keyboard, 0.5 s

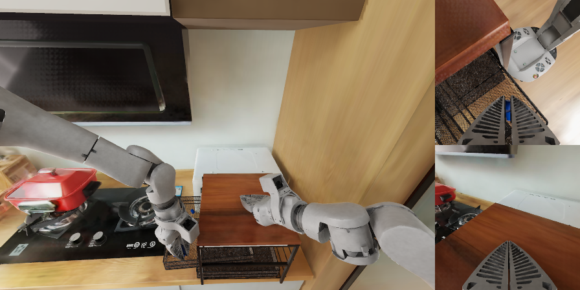R 93 468 436, -42 55 72, 86 -2 51, 0. L -111 620 330, 12 99 -6, -56 2 -83, 10. Base. Camera 747, 0 50 87, 100 -1 0

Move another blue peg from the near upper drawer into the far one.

L> d1 r38 w1 x10
